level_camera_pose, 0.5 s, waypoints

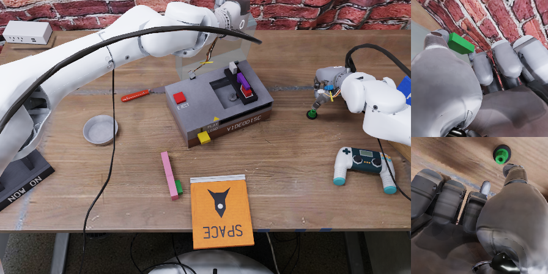R 322 813 630, 8 100 -2, -31 0 -95, 30, tips -60 -145 234, -57 -182 234, -28 -144 134, -8 -148 132, 10 -153 129. L 21 601 729, -41 31 86, 90 0 43, 38, tips -69 143 219, -70 192 220, -32 146 134, -10 144 129, 6 152 117. Camera 880, 0 85 53, 100 0 0
R580703408508600498469500405030t500500500i500500500m500500500r500500500l500500500 L505650432459531586590500543038t500500500i500500500m500500500r500500500l500500500

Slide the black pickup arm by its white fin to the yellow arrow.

R580703408508600498469500405032 L505650432459530586590500543062t495490501i496510500
